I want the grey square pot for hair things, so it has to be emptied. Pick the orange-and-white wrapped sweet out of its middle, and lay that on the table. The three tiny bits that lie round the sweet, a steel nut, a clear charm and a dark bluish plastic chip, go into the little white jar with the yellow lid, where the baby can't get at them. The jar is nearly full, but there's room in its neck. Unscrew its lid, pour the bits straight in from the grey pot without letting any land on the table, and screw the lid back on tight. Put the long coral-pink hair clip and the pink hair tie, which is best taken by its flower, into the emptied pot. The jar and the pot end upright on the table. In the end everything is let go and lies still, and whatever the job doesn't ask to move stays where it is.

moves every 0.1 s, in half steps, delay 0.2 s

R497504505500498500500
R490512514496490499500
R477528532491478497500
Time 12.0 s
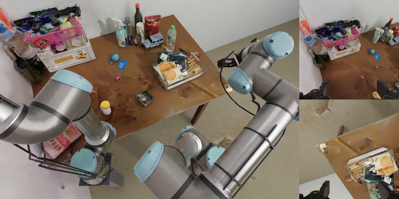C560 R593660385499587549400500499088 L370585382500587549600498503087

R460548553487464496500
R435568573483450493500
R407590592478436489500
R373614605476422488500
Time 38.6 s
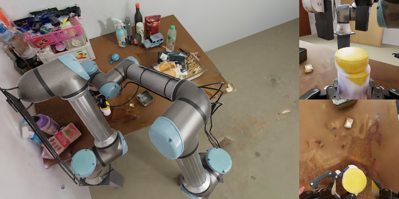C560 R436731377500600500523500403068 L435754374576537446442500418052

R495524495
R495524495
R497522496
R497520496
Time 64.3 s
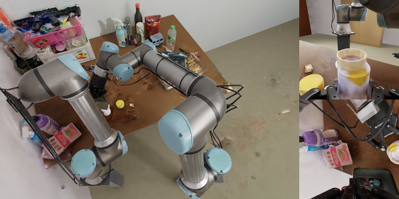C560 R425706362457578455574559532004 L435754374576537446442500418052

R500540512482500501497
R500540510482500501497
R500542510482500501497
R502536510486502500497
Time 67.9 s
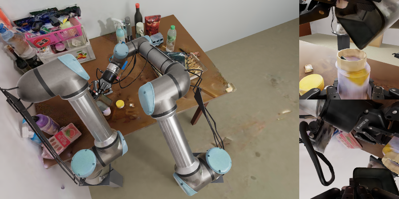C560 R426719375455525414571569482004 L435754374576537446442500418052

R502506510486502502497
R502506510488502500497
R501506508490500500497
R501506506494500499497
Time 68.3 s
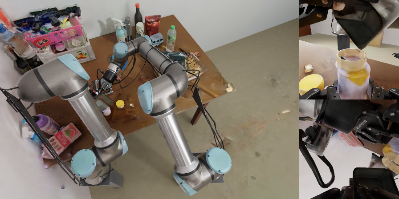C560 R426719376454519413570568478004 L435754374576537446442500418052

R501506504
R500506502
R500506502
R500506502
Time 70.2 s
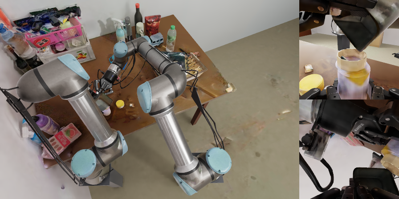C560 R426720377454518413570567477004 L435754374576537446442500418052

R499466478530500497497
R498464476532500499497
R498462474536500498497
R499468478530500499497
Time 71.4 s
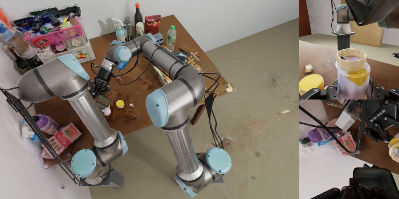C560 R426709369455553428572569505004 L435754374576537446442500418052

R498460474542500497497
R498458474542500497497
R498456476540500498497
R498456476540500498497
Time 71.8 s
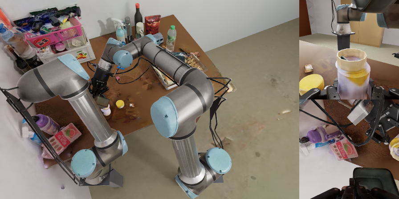C560 R425705366456565438573566517004 L435754374576537446442500418052

R499460480534500499497
R498470484524500498497
R498480488516500499497
R499488492508500499497
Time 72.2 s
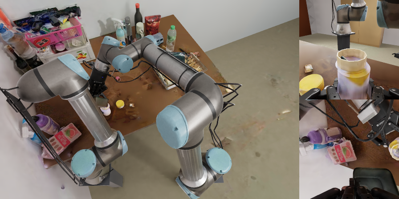C560 R425700364457575450574561528004 L435754374576537446442500418052

R499492494
R499494496
R499496496
R499496496
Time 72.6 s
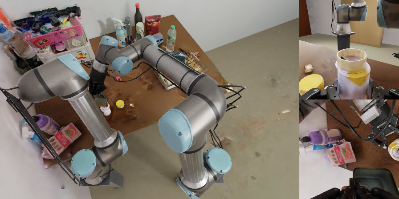C560 R425699363457577453574560530004 L435754374576537446442500418052

R499496496
R500496498
R500496498
R500496498
R500496498
R500496498
hold
R502502500
R509514505501504494497
R518534511501510484497
R531560519502516473497
R547584529504524461497
R561606539504532449497
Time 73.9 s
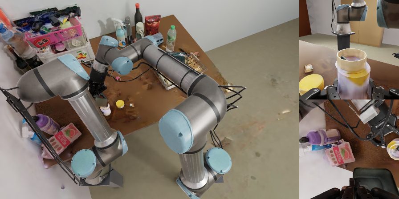C560 R426699363458579454576558530004 L435754374576537446442500418052

R576624547507540440497
R590636557511548431497
R603644565517554426497
R615646573522560424497
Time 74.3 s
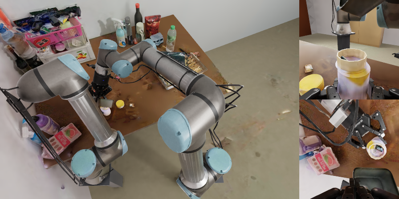C560 R432710368469587461589541521004 L435754374576537446442500418052

R626644579528566421497
R635638586534570422497
R640628589540572423497
R644616593547574426497
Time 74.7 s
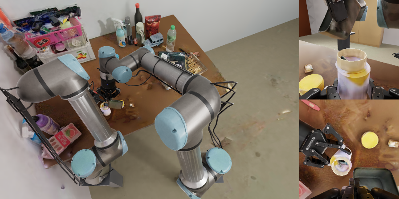C560 R446727376491596473600510500004 L435754374576537446442500418052

R644602593554574429497
R640586593560572434497
R636570590563570439497
R627554587567566447497
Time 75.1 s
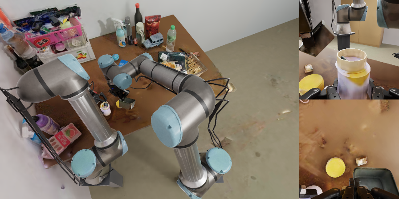C560 R463741387516598491593482469004 L435754374576537446442500418052

R618540581567560453497
R607528574566554459497
R593518566563546466497
R580512556558540471497
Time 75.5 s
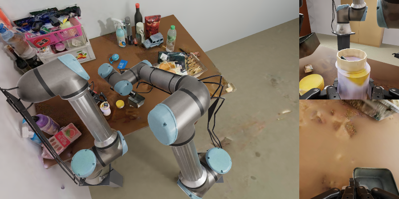C560 R478748398539592509574474438004 L435754374576537446442500418052

R566506546551532476497
R552504536542526481497
R539504526530518487497
R525504516519512491497
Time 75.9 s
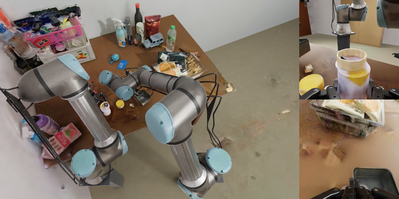C560 R488749405553581523559483421004 L435754374576537446442500418052

R515506508512506496497
R509506503506502497497
R504506501
R504506499
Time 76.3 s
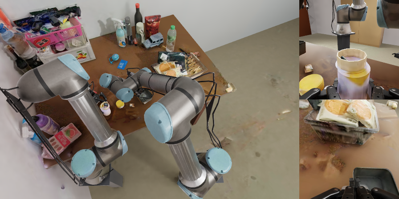C560 R492749408558577528554490416004 L435754374576537446442500418052

R502506500
R502506498
R502506498
R502506498
R502506498
R502506500
R502506500
R502504500
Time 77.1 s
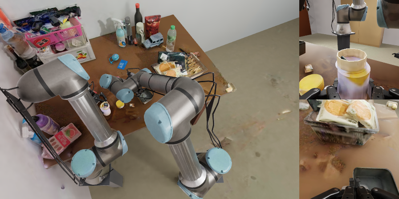C560 R492749408558576528554490416004 L435754374576537446442500418052

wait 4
R500508502
R500516502
R500524500
R500530500
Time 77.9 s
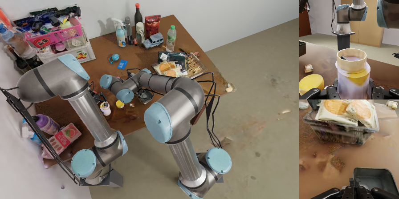C560 R492750408558576528554490416004 L435754374576537446442500418052

R500530500
R500528500
R500522500
R500518500
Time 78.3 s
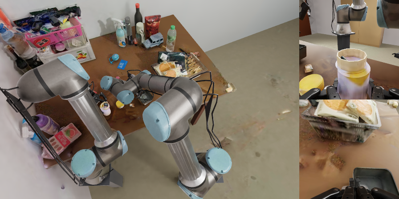C560 R492753408558576528554490416004 L435754374576537446442500418052

R500512500
R500508500
R500504500500500500514
R500502500500500500513
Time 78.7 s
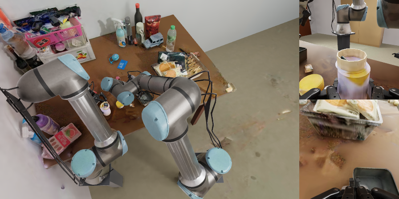C560 R492755408558576528554490416004 L435754374576537446442500418052

R500500500500500500513
R500498500500500500513
R500488500
R500476500
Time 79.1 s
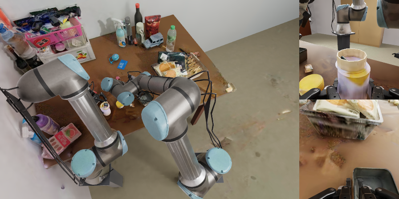C560 R492756408558576528554490416015 L435754374576537446442500418052

R500466500
R498456502
R496454503500500502540
R498452502500500502540
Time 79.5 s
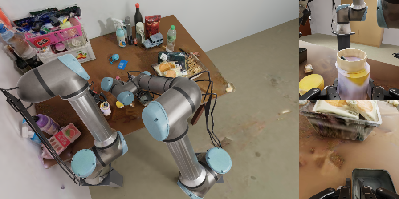C560 R492754408559576528554489416016 L435754374576537446442500418052

R498452502500500500540
R498452502500500500540
R498450502500500500538
R498450502500500500524
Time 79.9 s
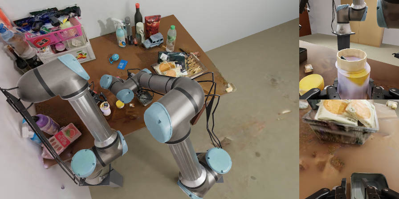C560 R492749408559576528554489416037 L435754374576537446442500418052

R498450502500500502512
R498450502500500502512
R498462502
R498472500
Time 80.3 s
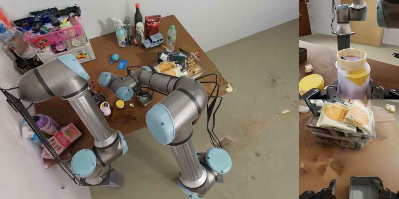C560 R492744408559576528554489416068 L435754374576537446442500418052

R498482500
R498488500
R498492500
R498494502
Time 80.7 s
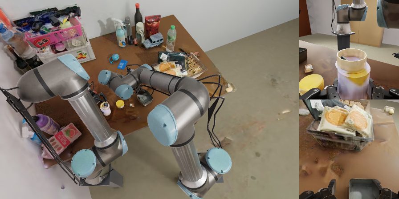C560 R492740408559576528554489416068 L435754374576537446442500418052

R498494502
R498496502
hold
hold
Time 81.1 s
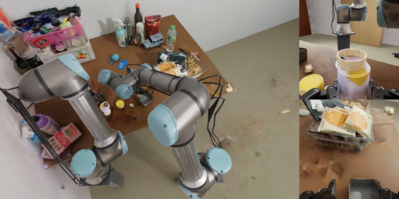C560 R492740408558576528554489416068 L435754374576537446442500418052

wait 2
R493506495496500503500
R475524484488496512500
R444548468475488524500
R409568450462480540500
R372582435452470556500
R344584423446460567500
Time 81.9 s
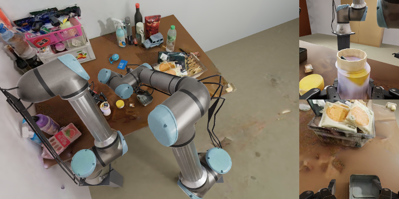C560 R489742407554580525556488418068 L435754374576537446442500418052

R325574418445454574500
R321556421451450575500
R337536429460454567500
R372522443472462553500
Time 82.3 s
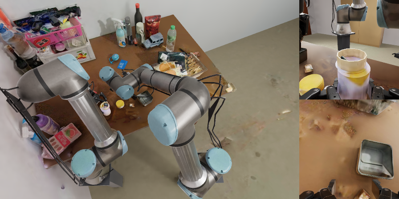C560 R472751398528595512570488430068 L435754374576537446442500418052

R415512463481474535500
R452508477489484520500
R476506488494492511500
R491506491497496505500
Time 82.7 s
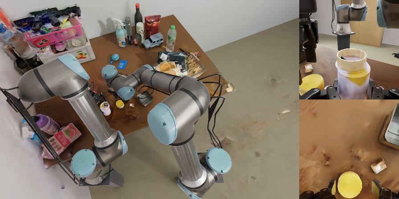C560 R456754392505600502582498442068 L435754374576537446442500418052

R495506495
R499506496
R502506498
R502506498
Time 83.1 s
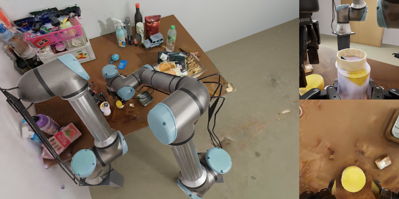C560 R453754390500600500584500445068 L435754374576537446442500418052

R502506498
R502506498
R502506498
R500504498
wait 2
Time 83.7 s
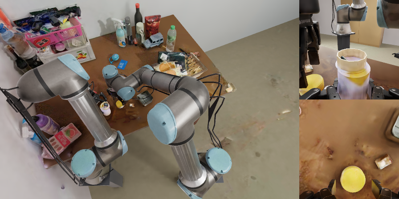C560 R453754390500600500584500445068 L435754374576537446442500418052

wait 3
R500504500
R500510500
R500516500
R500518500
R500520500
R500518500
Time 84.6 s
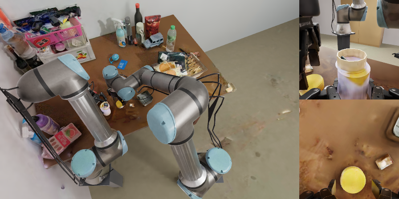C560 R453756390500600500584500445068 L435754374576537446442500418052

R500518500
R500516500
R500514500
R500514500
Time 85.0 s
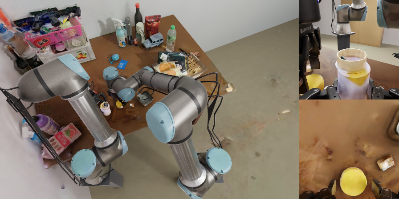C560 R453758390500600500584500445068 L435754374576537446442500418052

R502512500
R502510500
R502510500
R500508500
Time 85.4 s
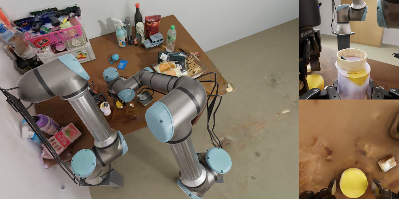C560 R453759390500600500584500445068 L435754374576537446442500418052

R500508500
R500508500
R500510500
R502510500
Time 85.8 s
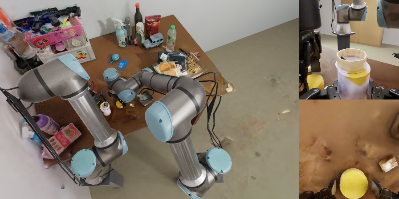C560 R453760390500600500584500445068 L435754374576537446442500418052

R502510500
R502510500
R500508500
R500508500
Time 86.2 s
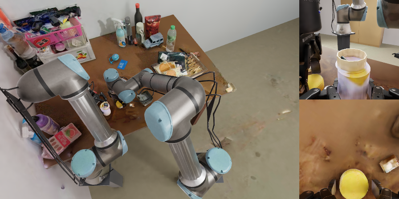C560 R453761390500600500584500445068 L435754374576537446442500418052

R500506500
R500504500
hold
hold
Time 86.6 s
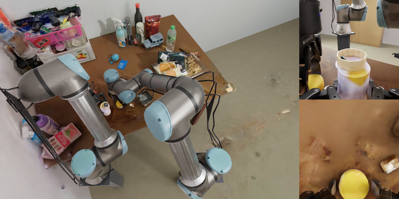C560 R453762390500600500584500445068 L435754374576537446442500418052

hold
R502500500500500500460
R502500500500500500460
R500500500500502500460
hold
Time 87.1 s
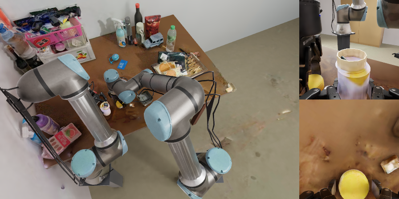C560 R453763390500600500584500445068 L435754374576537446442500418052

R500500500500502500460
R500500500500500500460
R500500500500500500460
R500498500500500500460
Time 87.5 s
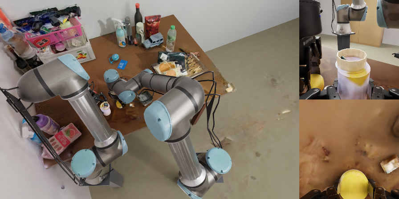C560 R453763390500600500583500445053 L435754374576537446442500418052

R500488500
R500478500
R500468500
R498458502
R499452504
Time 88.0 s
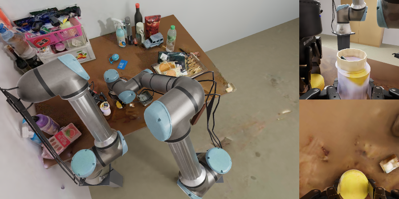C560 R453762390500600499583499445053 L435754374576537446442500418052

R498450502
R498450502
R498450502
R498450502
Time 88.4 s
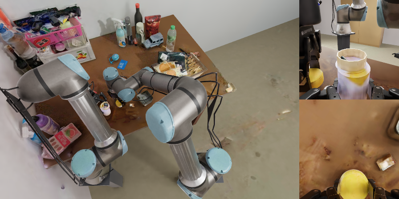C560 R453758390500600499583499445053 L435754374576537446442500418052

R498450502
R498450502
R498450502
R498450502
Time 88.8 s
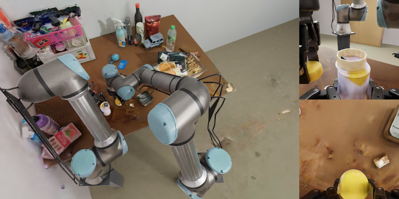C560 R453753390500600499583499445053 L435754374576537446442500418052

R498450502
R498448502
R498448502
R498448502
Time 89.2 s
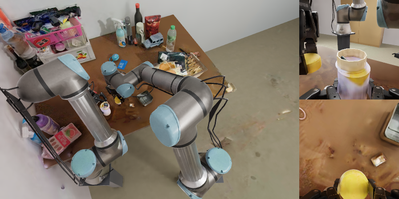C560 R453748390500600499583499445053 L435754374576537446442500418052

R498450502
R500450502
R500450502
R500450502
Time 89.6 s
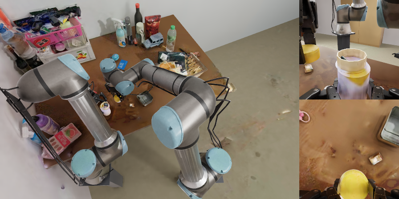C560 R453742390500600499583499445053 L435754374576537446442500418052

R498450502
R498460502
R498470502
R500480502
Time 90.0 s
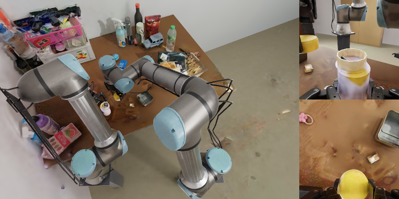C560 R453737390500600499583499445053 L435754374576537446442500418052

R500486502
R500490502
R500494502
hold
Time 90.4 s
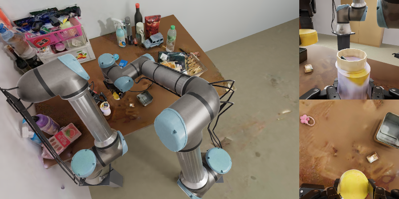C560 R453734390500600499583499445053 L435754374576537446442500418052

hold
hold
hold
hold
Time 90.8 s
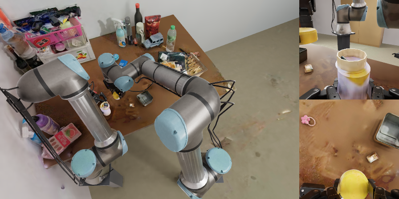C560 R453734390500600500583500445053 L435754374576537446442500418052

hold
R495502497500494500490
R484502488500482500490
R466502477500462500490
R445502462500440500490
R431506450500420500490
R420506440500406500490
R416508432500398498490
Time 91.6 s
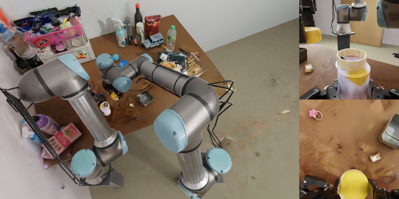C560 R450733388500600500590500457053 L435754374576537446442500418052

R418508432500400498490
R428508439500412498490
R446506450500432498490
R464506465500454500490
